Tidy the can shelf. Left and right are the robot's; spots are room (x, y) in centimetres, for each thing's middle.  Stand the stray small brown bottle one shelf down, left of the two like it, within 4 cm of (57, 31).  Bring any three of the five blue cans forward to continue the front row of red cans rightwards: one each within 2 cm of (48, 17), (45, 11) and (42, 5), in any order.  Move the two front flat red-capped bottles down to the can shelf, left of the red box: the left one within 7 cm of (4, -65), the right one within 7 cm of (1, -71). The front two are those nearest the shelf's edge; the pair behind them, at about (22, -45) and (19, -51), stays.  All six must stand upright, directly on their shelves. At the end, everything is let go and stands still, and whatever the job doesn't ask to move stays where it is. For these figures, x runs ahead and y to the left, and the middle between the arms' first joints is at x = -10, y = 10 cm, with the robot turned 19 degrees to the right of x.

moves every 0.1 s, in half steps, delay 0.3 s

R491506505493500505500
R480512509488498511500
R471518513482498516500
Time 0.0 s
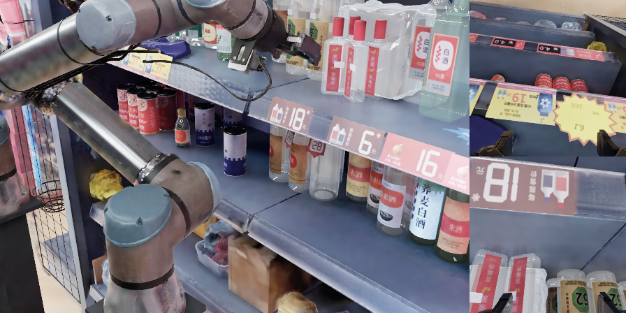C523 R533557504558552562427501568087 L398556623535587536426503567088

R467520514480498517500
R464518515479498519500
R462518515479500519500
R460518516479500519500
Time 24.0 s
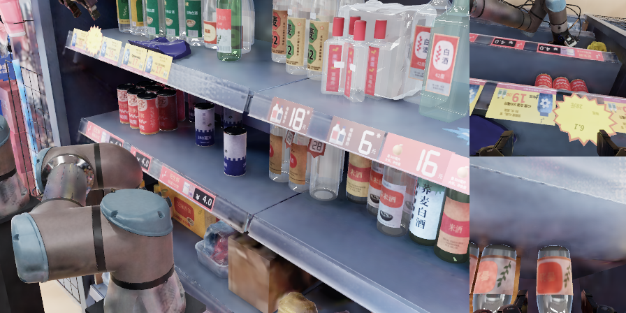C523 R411720662546543578414500550059 L398556623535587536426503567087

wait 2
R497490485504486495500
R494480466508472494500
R494462438514458493500
R495442415518448491500
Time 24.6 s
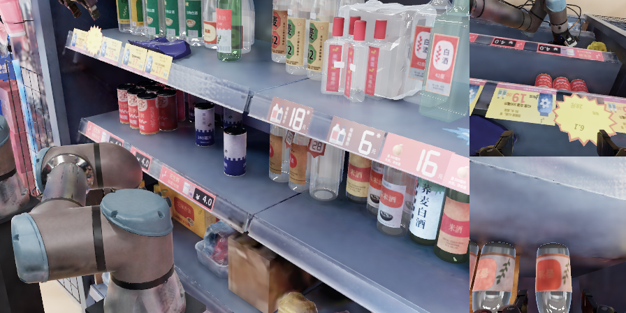C523 R411719662545542578414500550059 L398556623535587536426503567087

R500422388519448493500
R505408366519450493500
R510396350517462496500
R509416380511474496500
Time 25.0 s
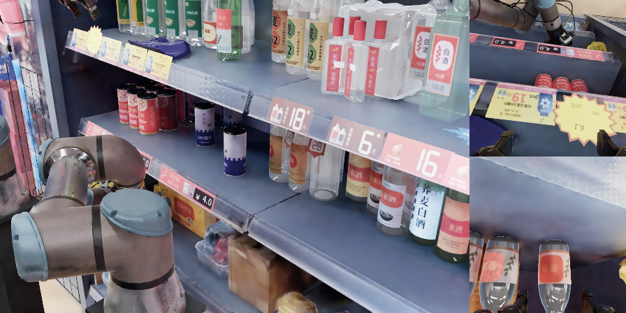C523 R411716656534538586407500537059 L398556623535587536426503567087

R511414374510482498500
R514412371506492499500
R518406359
R523398347503504500500
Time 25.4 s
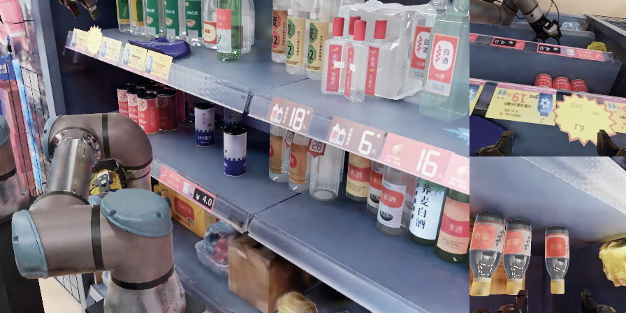C523 R412705641520531593402500521059 L398556623535587536426503567087

R519420380
R520418376500508500500
R522414373498512499500
R525406360497516500500
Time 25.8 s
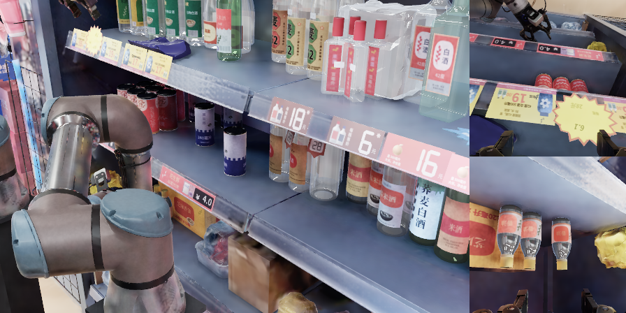C523 R414695625518529594402500519059 L398556623535587536426503567087

R530398348496520502500
R524420380497516500500
R525418376496518502500
R528414372496520502500
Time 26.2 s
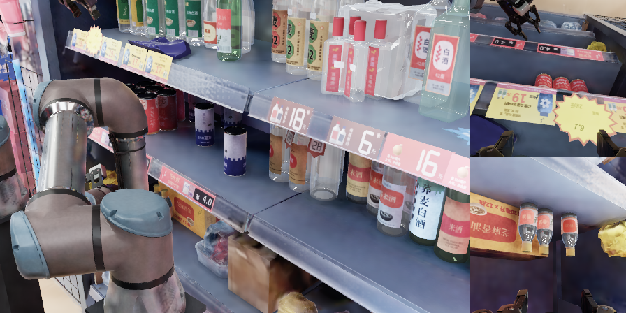C523 R416684610522529593403500523059 L398556623535587536426503567087

R531406359493524502500
R536396350493526502500
R529418381493522502500
R533416379493522502500
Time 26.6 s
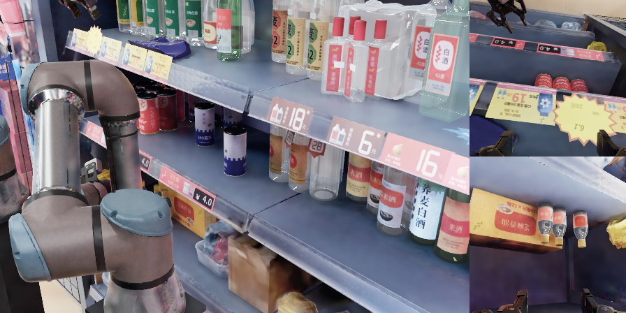C523 R419674595529531591405500531059 L398556623535587536426503567087

R535414376492526504500
R541404363491530505500
R549396353489534507500
R539418384492526504500
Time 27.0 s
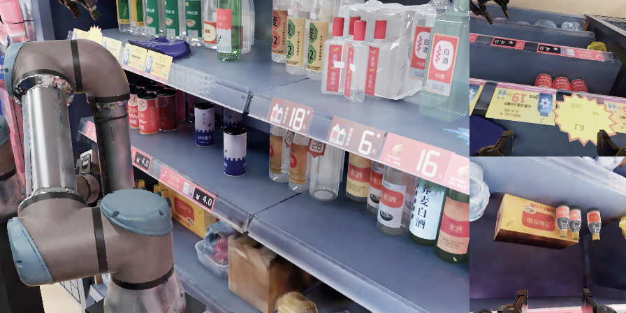C523 R423663579538534586408500540059 L398556623535587536426503567087

R543416382491528505500
R552412382489530507500
R561402374485534508500
R573396371483538512500
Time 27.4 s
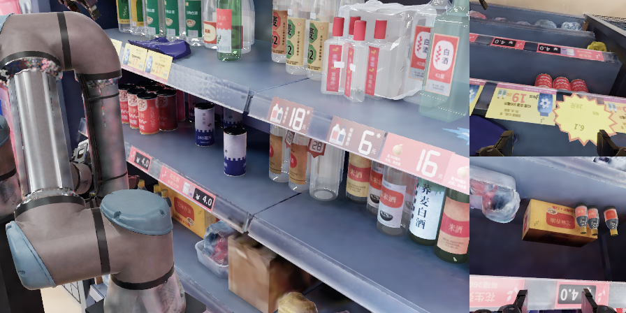C523 R428652564547538580414500551059 L398556623535587536426503567087

R560418399487530510500
R566420402485530511500
R576418405483530514500
R590410401480532517500
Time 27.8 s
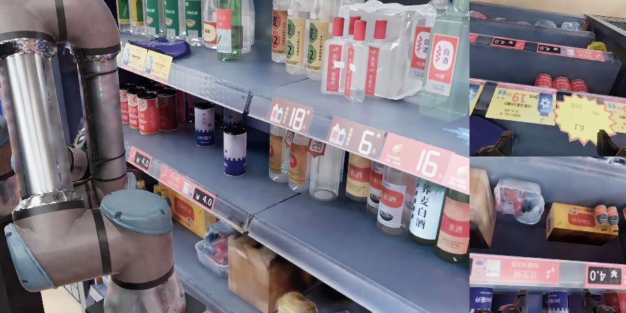C523 R434640550556544570422500562059 L398556623535587536426503567087

R606404398479532522500
R618400395477530525500
R592424418482524522500
R596424419481520523500
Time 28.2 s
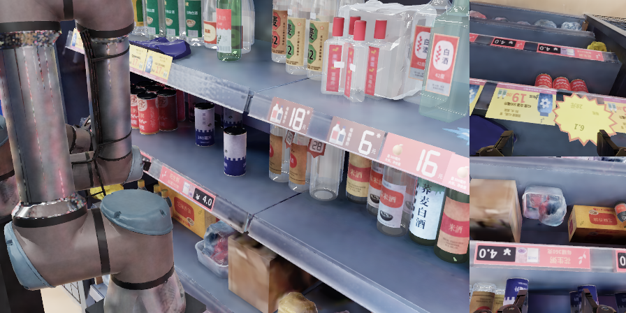C523 R443630540561552560430500572059 L398556623535587536426503567087

R602422418481518523500
R613414414480518527500
R622404409479516529500
R594426427484512523500
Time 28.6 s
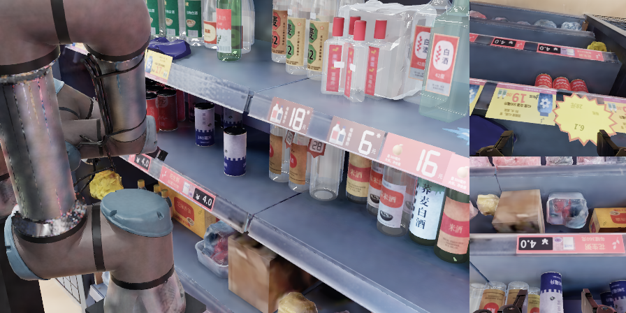C523 R456619529562562548438500579059 L398556623535587536426503567087

R597424424485510524500
R598420423485508524500
R606414416485508524500
R611408413485506524500
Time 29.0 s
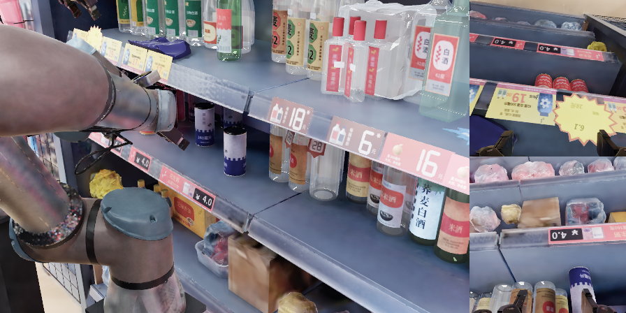C523 R470608520557572538444501583059 L398556623535587536426503567087

R610406412488504524500
R608408413488502524500
R608406413491500521500
R608406413490498518500
